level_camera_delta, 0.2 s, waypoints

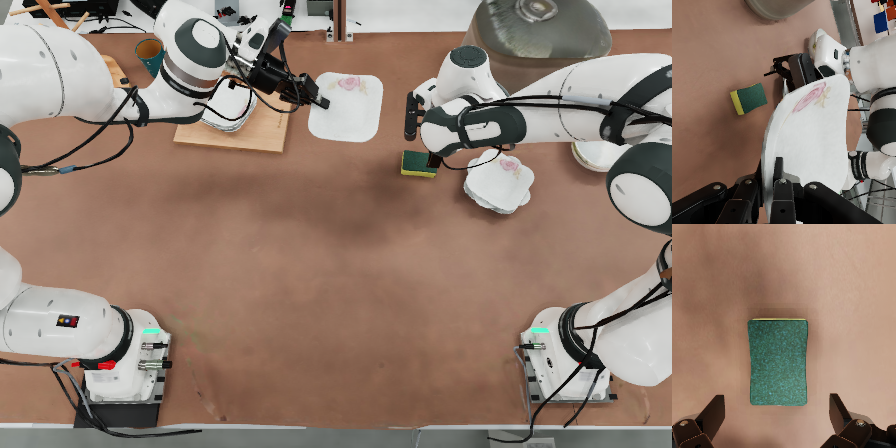R 248 951 573, 0 100 0, 12 0 99, 89. L -38 739 571, 82 56 -13, 48 -80 -35, 10. Camera 1032, -1 93 36, 100 1 0

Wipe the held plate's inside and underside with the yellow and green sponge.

R500506500500500500499 L500500500500500500490
